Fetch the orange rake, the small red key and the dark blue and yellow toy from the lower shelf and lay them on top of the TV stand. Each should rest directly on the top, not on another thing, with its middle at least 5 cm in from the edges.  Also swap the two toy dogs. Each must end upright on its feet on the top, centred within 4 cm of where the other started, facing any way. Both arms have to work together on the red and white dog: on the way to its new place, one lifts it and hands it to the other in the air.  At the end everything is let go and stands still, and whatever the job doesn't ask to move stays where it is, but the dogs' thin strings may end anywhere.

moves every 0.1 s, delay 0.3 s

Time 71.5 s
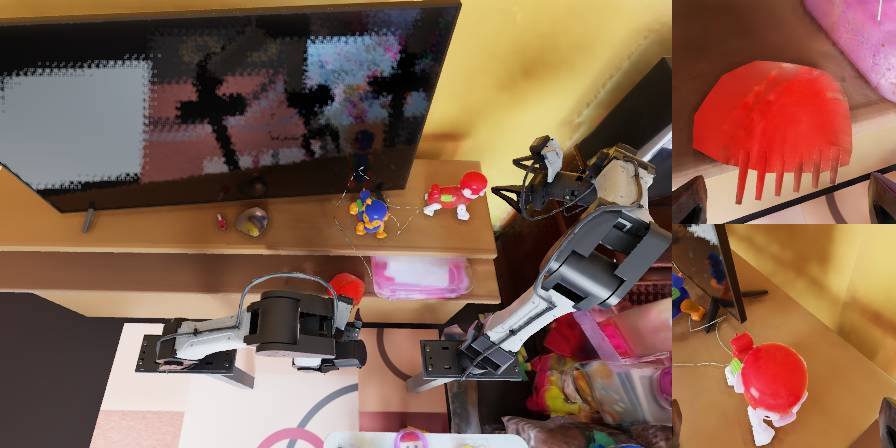C562 R596669373432548556564502576098 L509748323527552581595498469082

L497514501498502505500
L497512501498502504500
L497510501498502504495
L497510501498501504495
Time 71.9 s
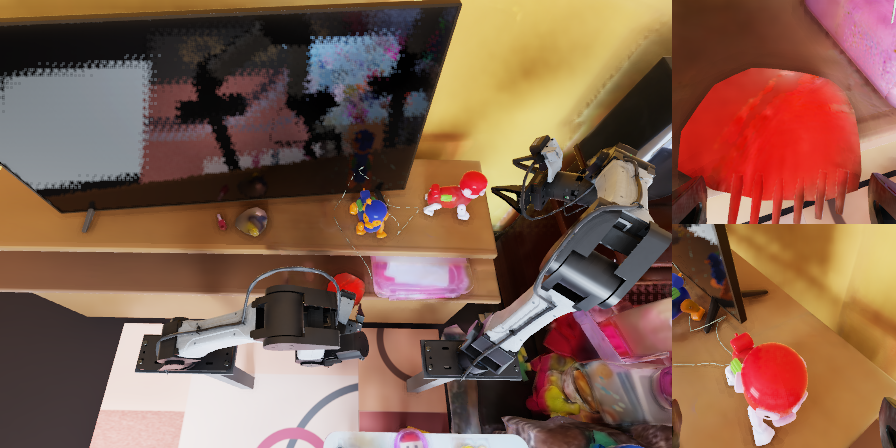C562 R596669373432548556564502576098 L510750326527552581595498469082

L496510501498501504492
L497510501498501504492
L496509501498501504492
L497506500499501503492
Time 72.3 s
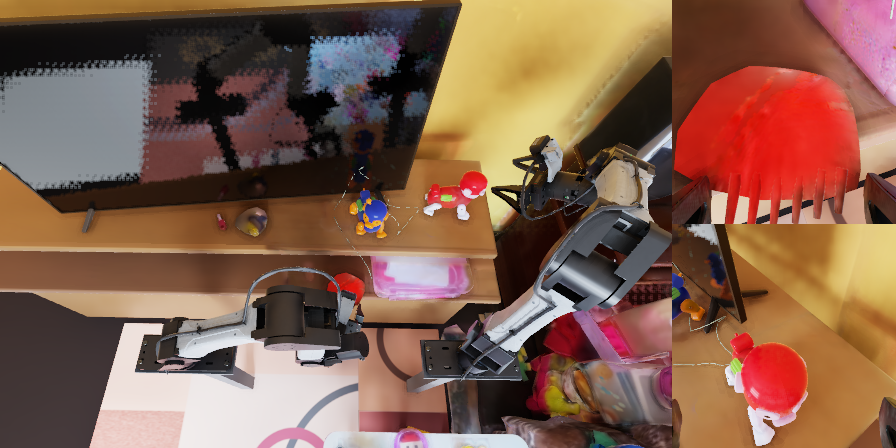C562 R596669373432548556564502576098 L510751326527552581595498469076

L498503500499501501492
L499502500499500501492
L499502500499500501492
L500501500500500500492
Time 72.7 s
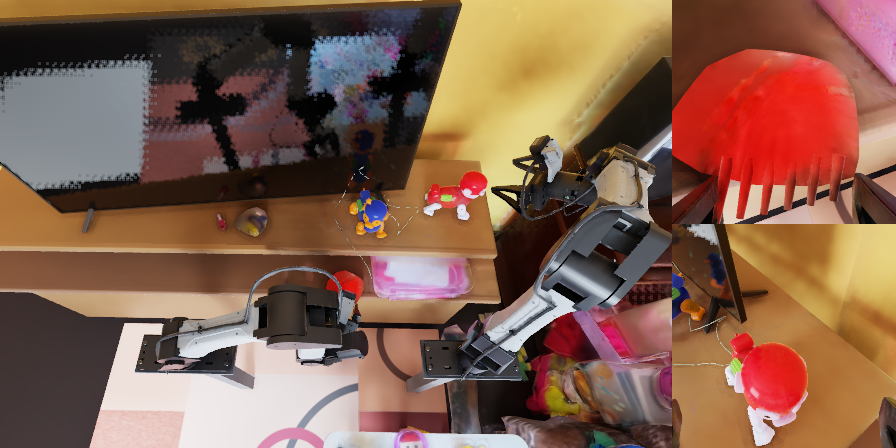C562 R596669373432548556564502576098 L509753326527554580595501468065

L501499500500500499492
L501499500501500499492
L501499500501500499495
L500499500500500499495
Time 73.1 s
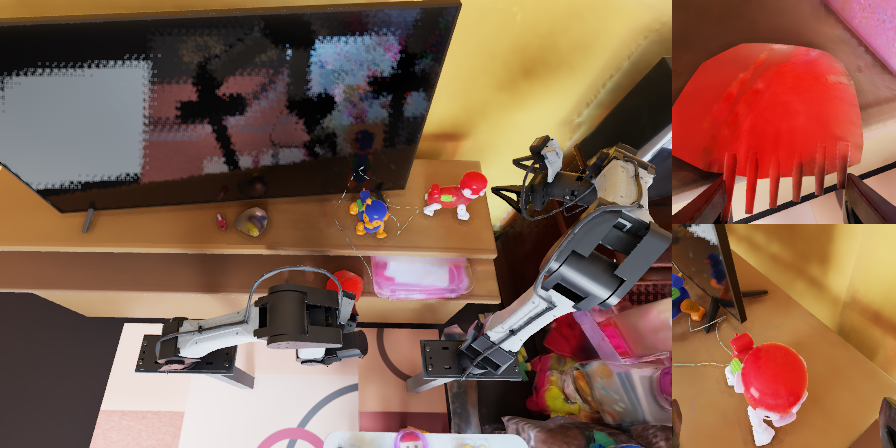C562 R596669373432548556564502576098 L509753326526555579595502468056

L495491497500498499506
L490484495500495499500
L486466491500498499500
L484449489501501497500
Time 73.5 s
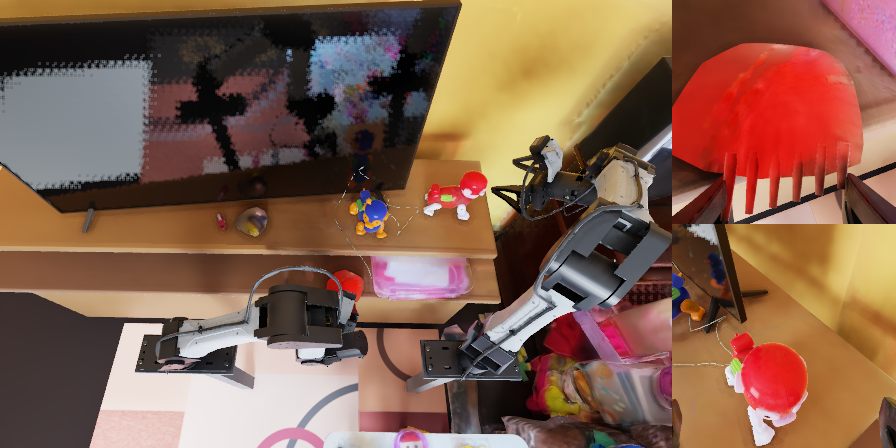C562 R596669373432548556564502576098 L509753326526555579595502468056

L494455491501501495500
L501470495501501495500
L500486497501500497500
L497491498
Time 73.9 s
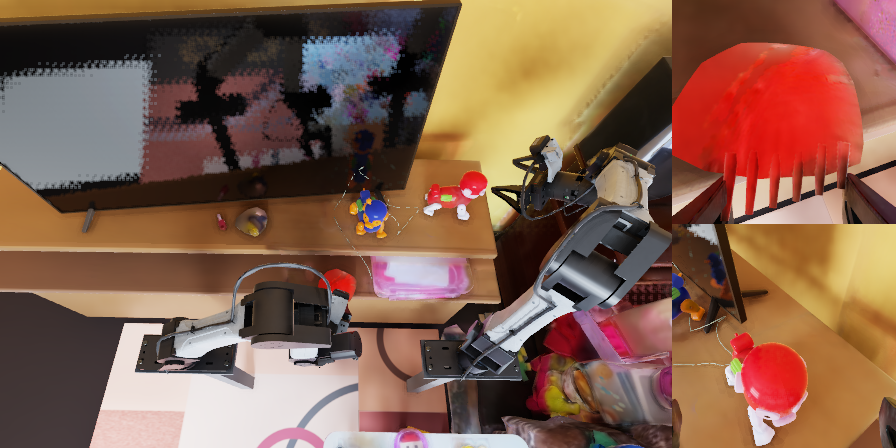C562 R596669373432548556564502576098 L504746325524556579595504468056

L499490498
L499490498
L501491498
L502493499
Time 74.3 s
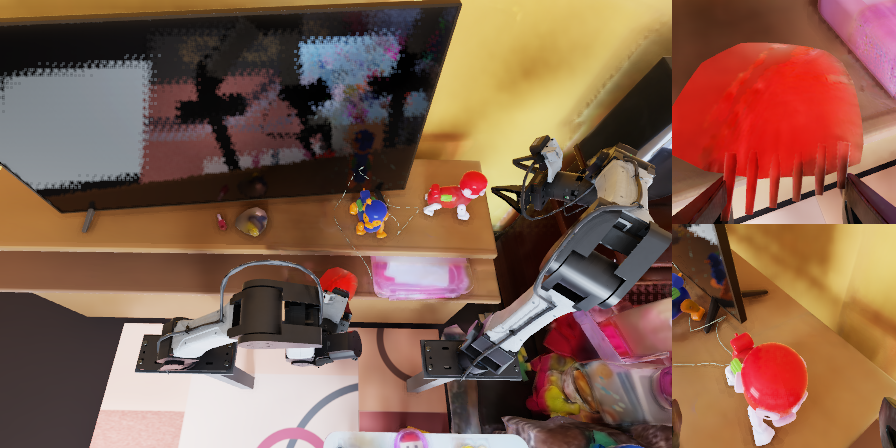C562 R596669373432548556564502576098 L504743324525556579595503468056

L500496500
L498498501
L498499501
hold
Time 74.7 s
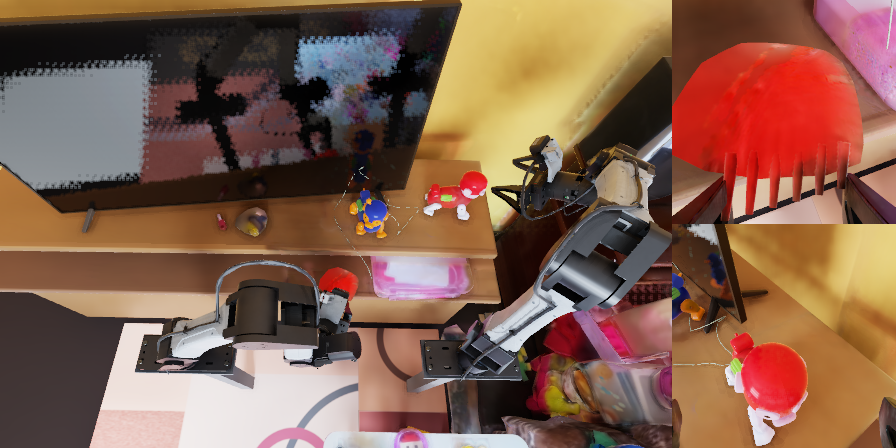C562 R596669373432548556564502576098 L504741323527556579595501467056

hold
hold
L496484497500498500500
L492469494500497500500
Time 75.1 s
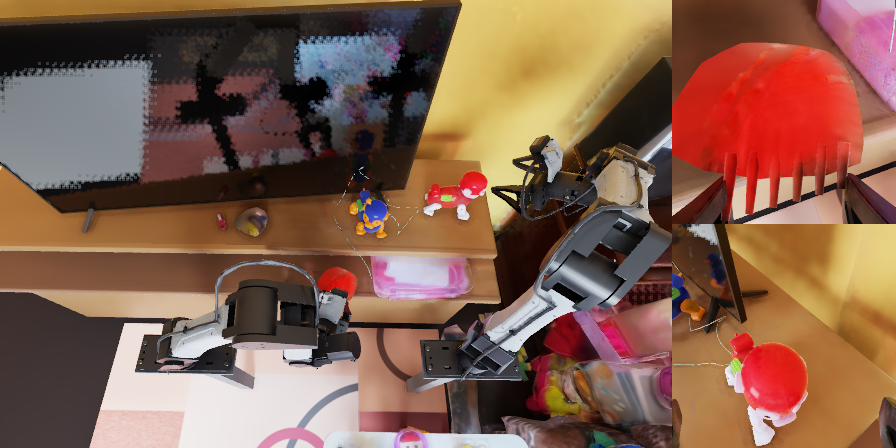C562 R596669373432548556564502576098 L504740324526555579595501468056

L493451487500498497500
L494443482500500495500
L488443491500501495500
L484446502500500495500
L480461518
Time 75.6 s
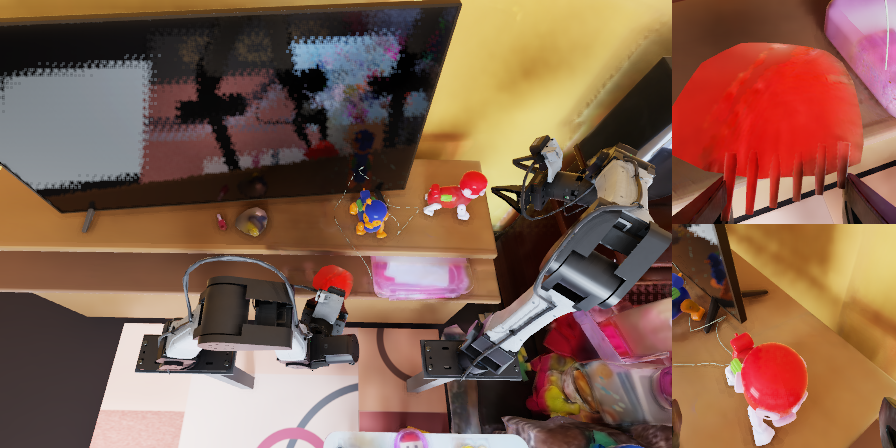C562 R596669373432548556564502576098 L500729321523556579595505469056

L479475529
L478487534500500504500
L481494534499503506500
L484498534498504507500
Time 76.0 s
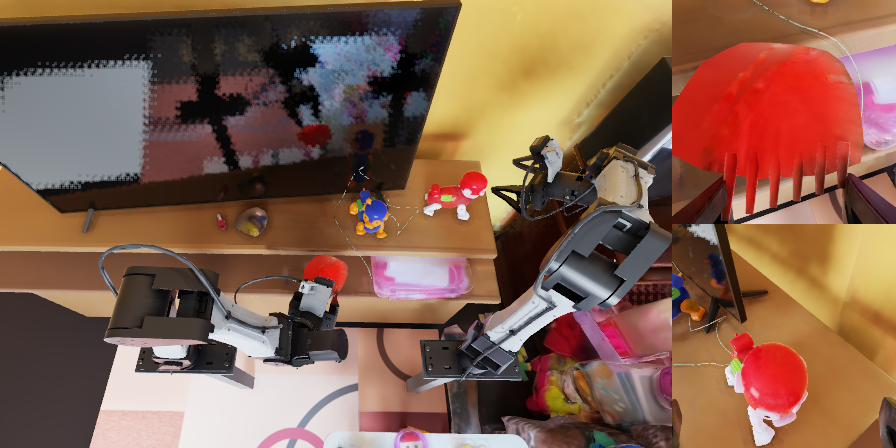C562 R596669373432548556564502576098 L495711322527553580595497470056

L485500534498505508500
L486504534497505507500
L487505535497505507500
L487507535497506506500
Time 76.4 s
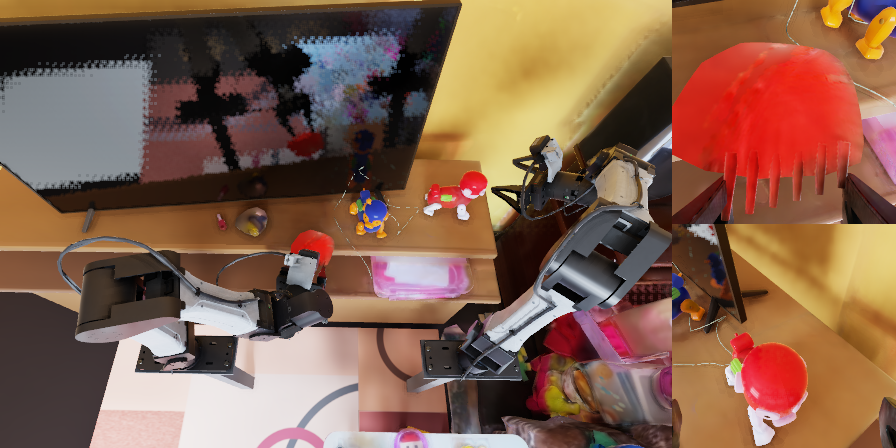C562 R596669373432548556564502576098 L488705335524552582597496475056

L494508521497507505500
L496514517496507506500
L497518516496507505500
L495521519496505505500
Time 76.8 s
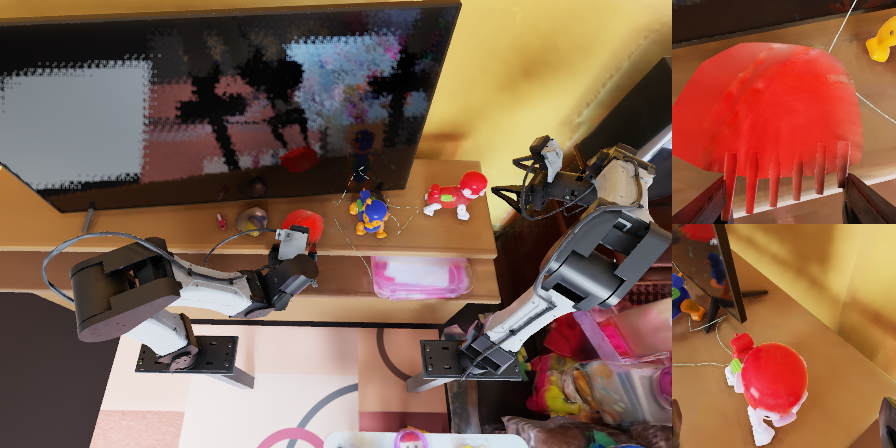C562 R596669373432548556564502576098 L483704348520552583597497478056

L495523515496506505500
L498520509496506505500
L500520505496506504500
L501521502496505504500
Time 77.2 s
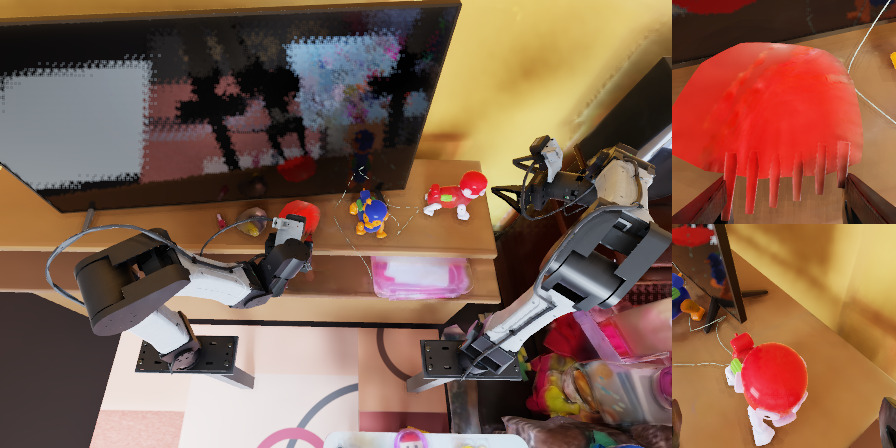C562 R596669373432548556564502576098 L480705355521552583597498477056

L500522502496504504500
L499522501496504504500
L499520501496504503500
L500520500496504503500
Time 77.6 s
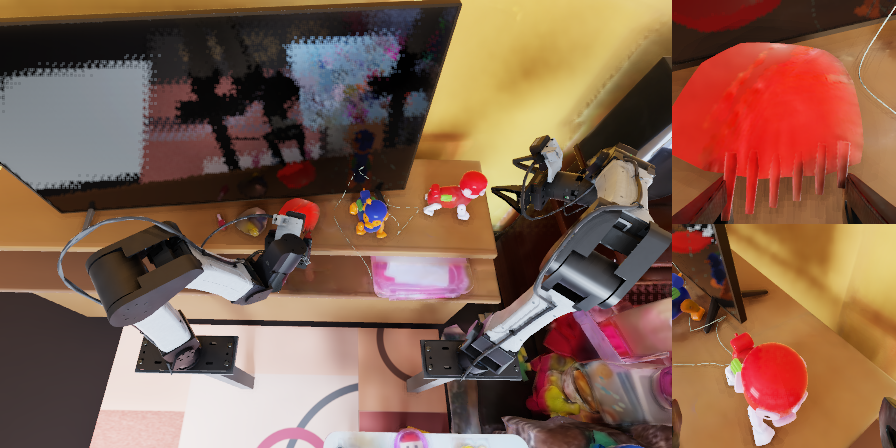C562 R596669373432548556564502576098 L480708358521553582597499476056

L501521500497504503500
L501519499497504503500
L499517498496503503526
L500514498496503503526
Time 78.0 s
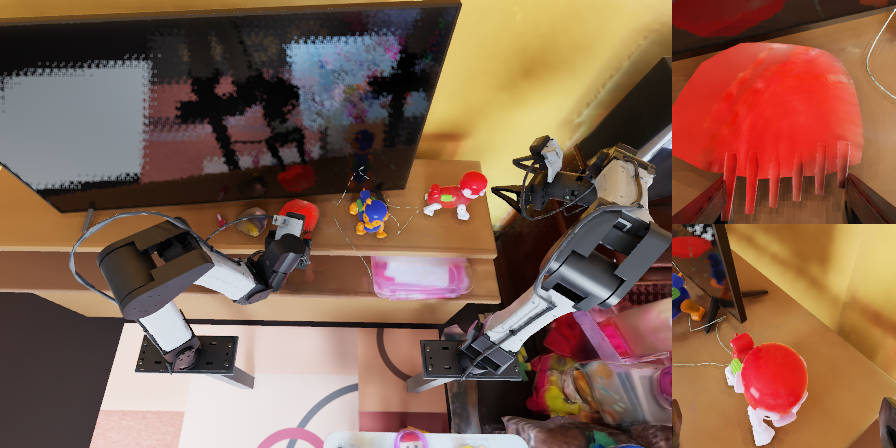C562 R596669373432548556564502576098 L479710359521553582597499476056

L500512499497503503514
L500512499497503502500
L500512499497503503500
L501510499497503502500
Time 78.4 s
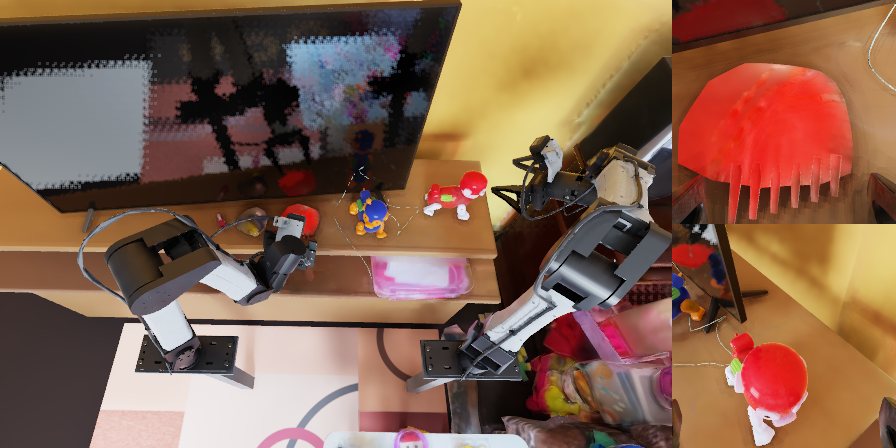C562 R596669373432548556564502576098 L479712359521553582597499475081

L501506499498502501500
L501504499
L501504499
L501503499
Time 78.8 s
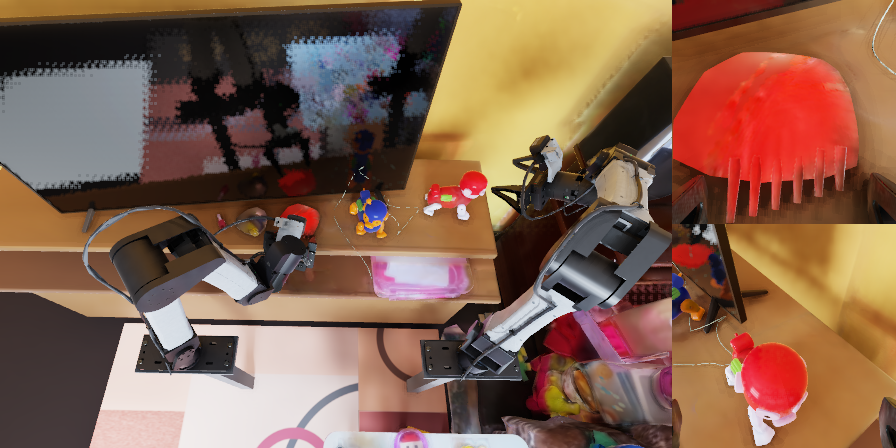C562 R596669373432548556564502576098 L479714358522555581597500474081

L500504499
L500503499
L500503499
L500503499
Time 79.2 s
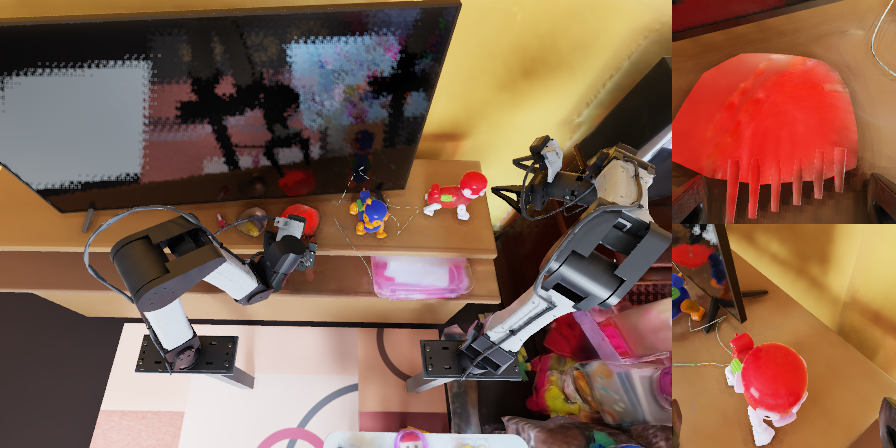C562 R596669373432548556564502576098 L479714359522555581596500474081

L500503499
L500503499
L499489495
L498476490500500500500
L494463486500500499500
L492455486502499497500
L488452486503499494507
L484456484502498494507
L479462483501498495509
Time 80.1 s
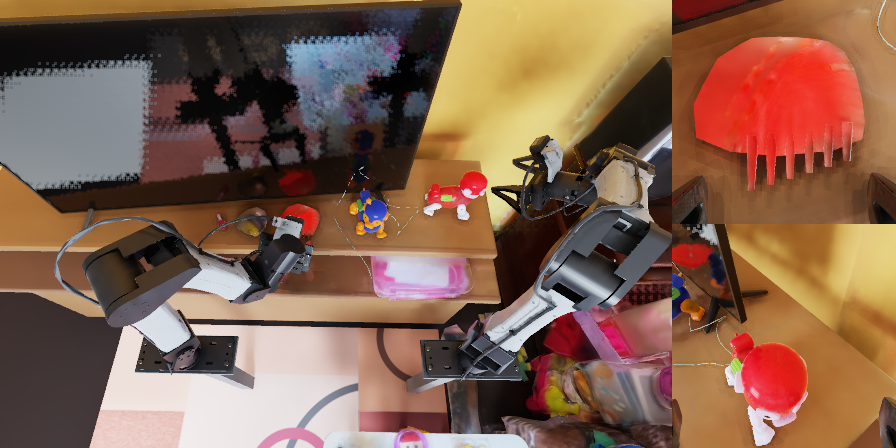C562 R596669373432548556564502576098 L476711355519561577596505472081

L478465484500498494506
L478467484500498494507
L477469485500498495505
L478469486500498495500
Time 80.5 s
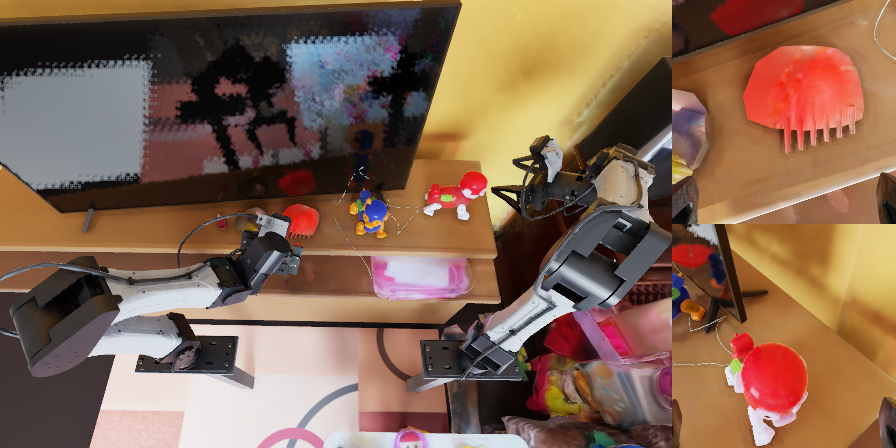C562 R596669373432548556564502576098 L469700349519564575596505471092

L479467487500498494500
L490470495502498493500
L502470504505498492500
L506475507506498493500
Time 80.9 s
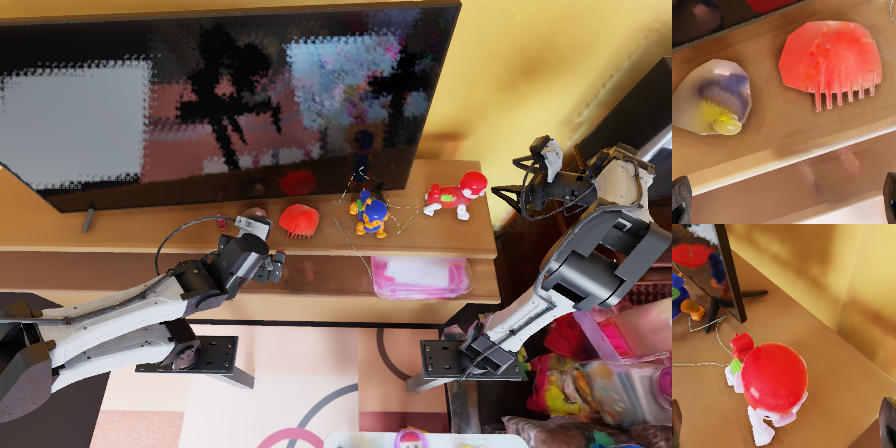C562 R596669373432548556564502576098 L459696341516570570596506472097

L504479506506498495500
L503480506505498495500
L503480506505498495500
L502483505505498495500
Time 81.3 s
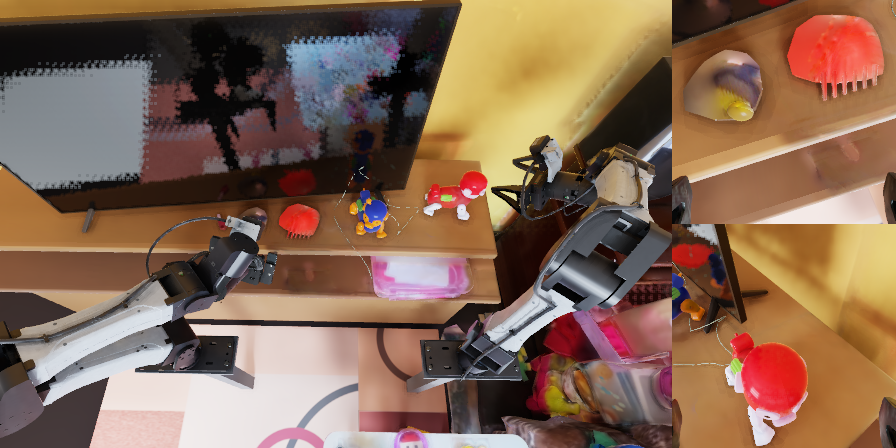C562 R596669373432548556564502576098 L457693340518571569596504471097

L501489503504498497500
L499494502502498499500
L499496502
L500497502
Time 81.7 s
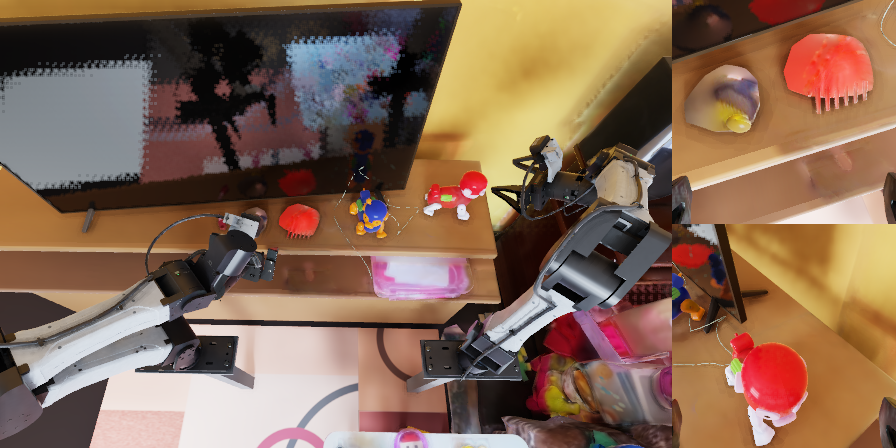C562 R596669373432548556564502576098 L458690341520568571596501472097

hold
hold
hold
hold
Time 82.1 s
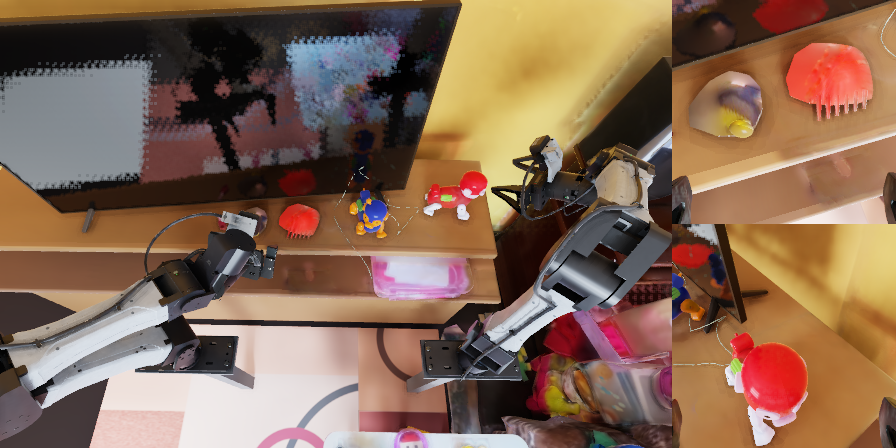C562 R596669373432548556564502576098 L458688341520567572596500474097

hold
hold
hold
hold
hold
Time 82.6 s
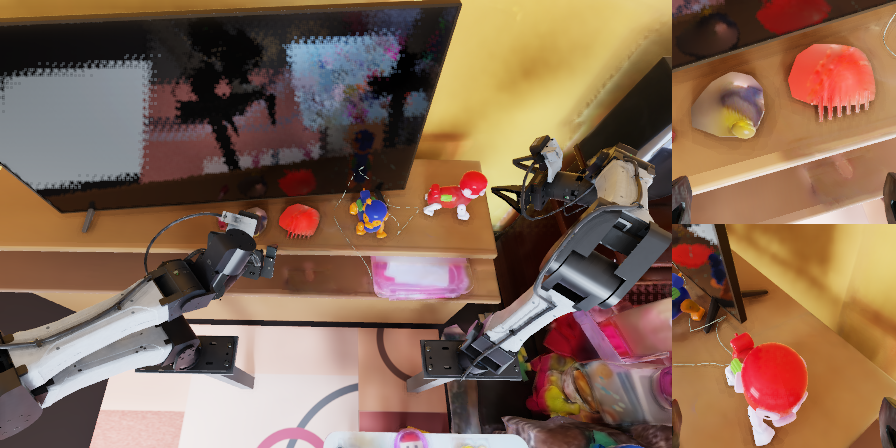C562 R596669373432548556564502576098 L458688341519566572597501474097

hold
hold
hold
hold
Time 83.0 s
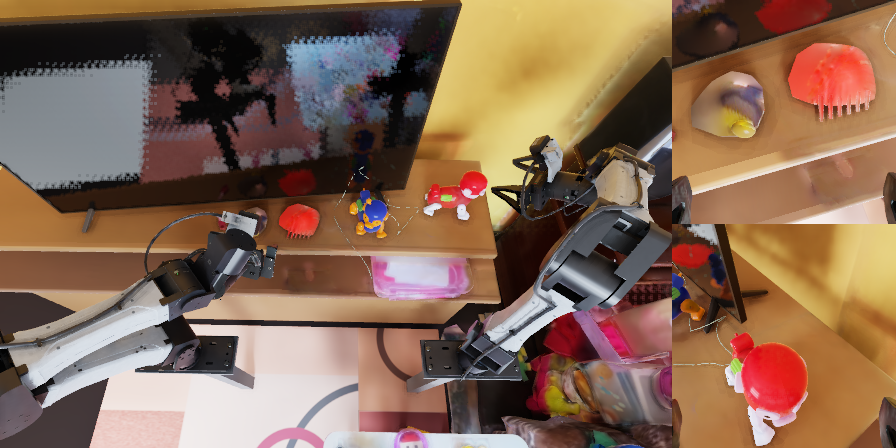C562 R596669373432548556564502576098 L458688341519567572597501474097

hold
hold
hold
hold
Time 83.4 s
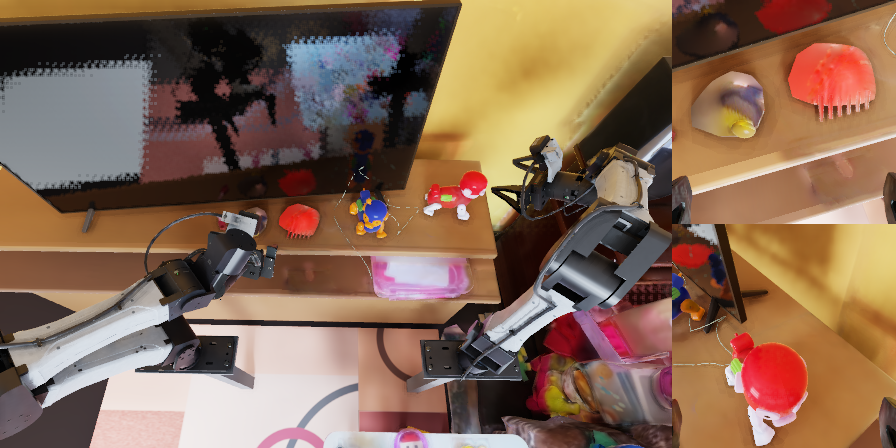C562 R596669373432548556564502576098 L458688341519567572597501474097

done
